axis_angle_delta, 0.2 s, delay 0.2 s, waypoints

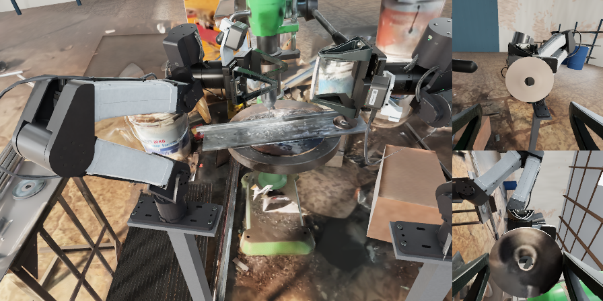R 116 -25 811, -19 98 10, 4 -9 99, 82. L 137 60 810, -11 -99 4, -99 11 10, 98. Camera -413 4 1065, 75 24 -61, 22 -97 -11

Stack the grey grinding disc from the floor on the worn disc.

right position: -0.2 -0.3 1.4; rotation: 0.53 -0.78 -0.32 4.1; gripper: 6.6
left position: -0.7 -2.2 1.6; rotation: -0.34 -0.71 -0.62 4.1; gripper: 9.8
